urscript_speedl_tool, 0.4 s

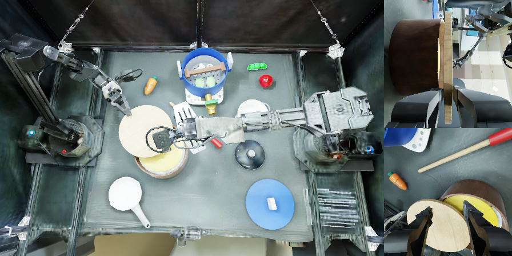R -25 762 236, -25 93 29, 37 36 -86, 44. L -229 813 295, 69 7 -72, 4 -100 -5, 9. Camera 924, 0 96 29, 100 0 0

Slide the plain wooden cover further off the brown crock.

speedl(in_tool([0.079, -0.082, 0.015, -0.15, -0.05, 0.14]), a=5) # right
rq_move(77) # right
speedl(in_tool([-0.003, -0.028, 0.008, 0.00, 0.00, 0.00]), a=5) # left
rq_move(255) # left
